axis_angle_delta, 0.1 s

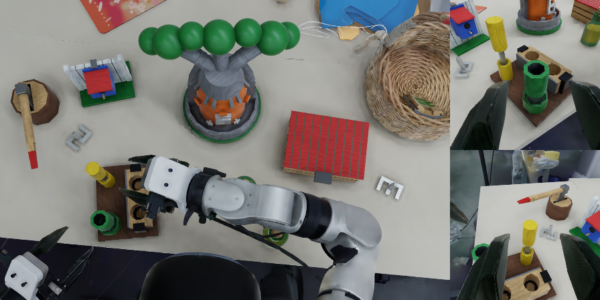R 224 138 186, 20 94 -29, 98 -20 1, 41. L 126 224 122, 80 -51 -31, -53 -85 0, 49. Camera 96 -14 917, 24 2 -97, 7 -100 0

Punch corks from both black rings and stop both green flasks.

right position: 0.2 -0.1 -0.1; rotation: -0.25 0.52 -0.82 0.7; gripper: 4.2
left position: 0.0 0.0 0.0; rotation: -0.14 0.91 0.40 0.1; gripper: 5.0
